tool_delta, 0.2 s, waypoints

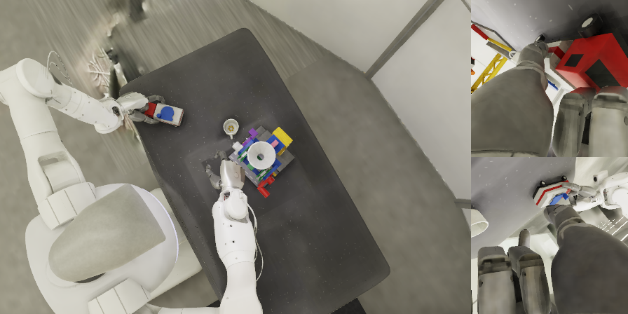R -86 1177 169, -53 75 40, -62 -2 -78, 32, tips -49 -77 196, -46 -116 195, -23 -77 97, -4 -81 91, 15 -88 82. L -319 1282 387, 57 81 -16, 27 0 96, 66, tips -52 61 200, -52 141 199, -21 75 100, -1 76 94, 18 83 84. Camera 1322, 0 99 16, 100 0 0

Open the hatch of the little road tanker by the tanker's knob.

R496499503500502498499t500501500i500501500 L493500493500500500457i500500500r500500500
